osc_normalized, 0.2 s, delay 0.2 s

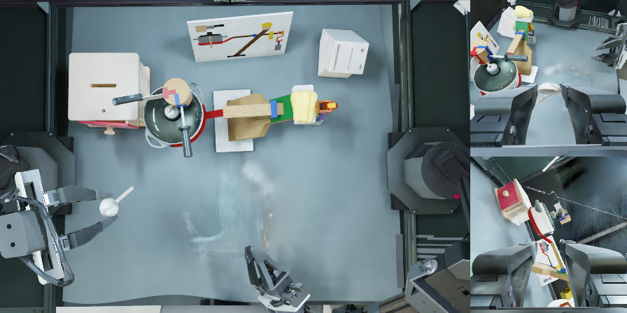R -153 -38 169, 80 59 8, 18 -37 91, 25. L -51 192 312, 19 -81 -56, -97 -24 2, 27. Camera 0 2 848, 5 -1 -100, -1 -100 1

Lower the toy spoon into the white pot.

[0.000, -0.001, 0.002, 0.000, 0.000, 0.000, 0.14, 0.087, -0.017, -0.010, 0.022, 0.110, 0.163, 0.35]
